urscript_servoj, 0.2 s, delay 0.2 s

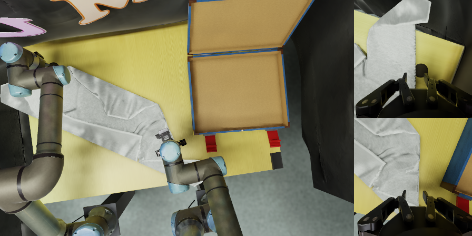R joints 95 -100 137 -127 -90 171, 318 -116 79, -1 0 -100, 26 -96 0, 54. L joints 90 -46 67 -110 -90 73, 759 407 69, 0 0 -100, 96 29 0, 54. Camera 397 -154 1379, 4 -1 -100, -15 -99 0
servoj([1.6591, -1.7530, 2.3979, -2.2139, -1.5682, 2.9764]) # right
rq_move(98) # right
servoj([1.5621, -0.8105, 1.1626, -1.9265, -1.5772, 1.2798]) # left
rq_move(97) # left

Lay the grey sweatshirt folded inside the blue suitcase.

servoj([1.6048, -1.7852, 2.4584, -2.2439, -1.5710, 2.9261]) # right
rq_move(98) # left
